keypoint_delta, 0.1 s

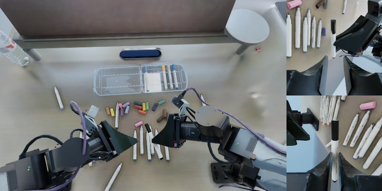R 52 537 47, -86 48 15, 50 83 24, 11. L -32 496 34, 72 50 48, 47 -86 20, 30. Camera 646, 1 94 35, 100 -1 0

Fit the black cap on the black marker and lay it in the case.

R499498550542559531540533526 L480515478471557493443537501
